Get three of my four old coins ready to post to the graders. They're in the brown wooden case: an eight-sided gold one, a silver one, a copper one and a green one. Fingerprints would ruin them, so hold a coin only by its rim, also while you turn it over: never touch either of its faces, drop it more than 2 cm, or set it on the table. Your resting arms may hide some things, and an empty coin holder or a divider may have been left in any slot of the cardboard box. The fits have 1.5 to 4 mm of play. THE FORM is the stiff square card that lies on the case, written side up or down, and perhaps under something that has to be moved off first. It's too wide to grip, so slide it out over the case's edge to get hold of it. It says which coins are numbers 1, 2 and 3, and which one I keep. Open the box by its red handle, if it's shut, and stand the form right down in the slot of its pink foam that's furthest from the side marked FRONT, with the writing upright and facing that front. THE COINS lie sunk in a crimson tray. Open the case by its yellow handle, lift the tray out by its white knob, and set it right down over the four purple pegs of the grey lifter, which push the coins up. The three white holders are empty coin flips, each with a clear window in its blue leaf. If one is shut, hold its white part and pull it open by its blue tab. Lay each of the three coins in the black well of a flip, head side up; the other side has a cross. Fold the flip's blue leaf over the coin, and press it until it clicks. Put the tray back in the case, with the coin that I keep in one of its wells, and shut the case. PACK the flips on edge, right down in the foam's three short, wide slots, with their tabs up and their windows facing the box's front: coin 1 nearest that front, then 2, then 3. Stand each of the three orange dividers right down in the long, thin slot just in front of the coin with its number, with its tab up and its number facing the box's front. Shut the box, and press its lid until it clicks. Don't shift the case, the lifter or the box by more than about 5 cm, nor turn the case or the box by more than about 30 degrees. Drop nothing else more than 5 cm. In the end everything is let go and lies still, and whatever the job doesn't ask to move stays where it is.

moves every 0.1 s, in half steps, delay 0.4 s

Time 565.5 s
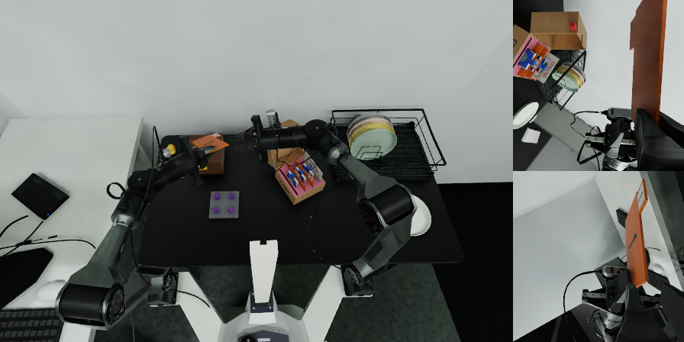C559 R482665372403522509516588454023 L469668368566529570484415550003

hold
hold
R490502499
R482506498502498496500
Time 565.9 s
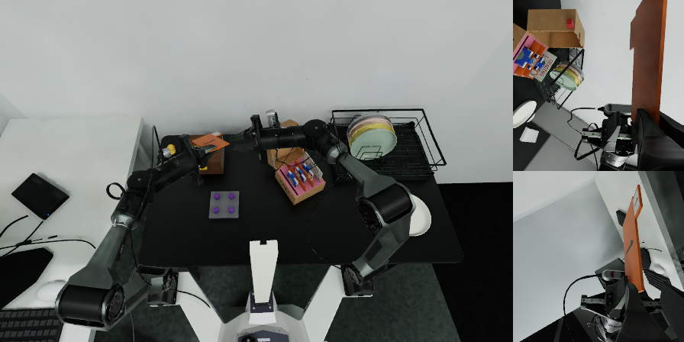C559 R482665373403522510515587453023 L469667368566528570484415550003

R474508498
R474508500
R478510500
R486508501
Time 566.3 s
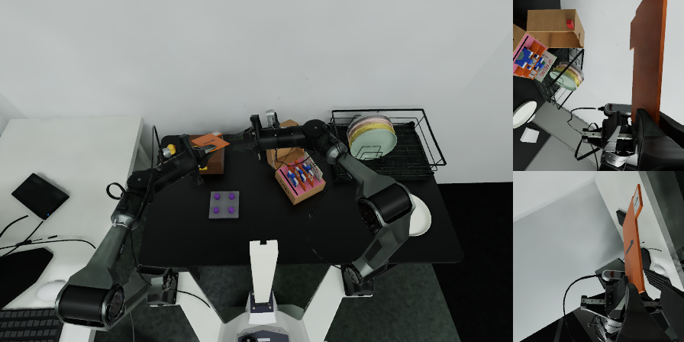C559 R480665373403522509515587453023 L469667368566528570484415550003

R486508501
R486506501
R486506501
R490506501
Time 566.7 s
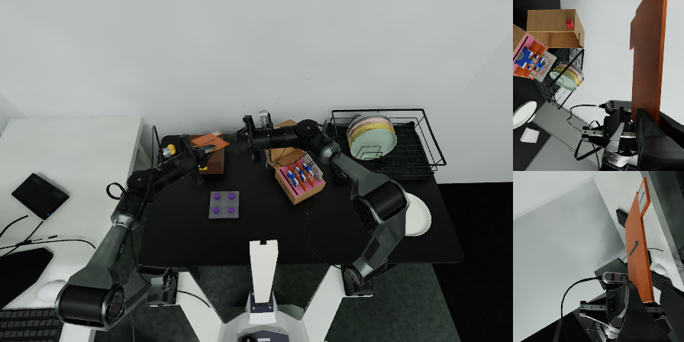C559 R476666373403523509516587453023 L469667368566528570484415550003

R492508501
R496508500
R498506500
R502504500502500498477
